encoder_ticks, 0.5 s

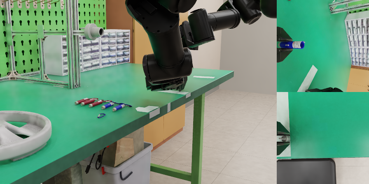R joints -45 -34 80 -105 -160 -70 -70, 393 -149 22, 0 0 -100, -100 3 0, 12. L joints -46 52 -109 -103 55 -20 28, 407 70 62, 72 -59 -37, -63 -77 0, 13. Camera -173 1087 297, 51 -83 -22, -85 -53 0
1541,1661,2963,859,229,1248,1255,12,1524,2634,809,879,2678,1817,2370,13

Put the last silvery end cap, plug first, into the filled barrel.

1427,1684,3027,794,244,1256,1155,0,1524,2634,809,879,2678,1817,2370,0
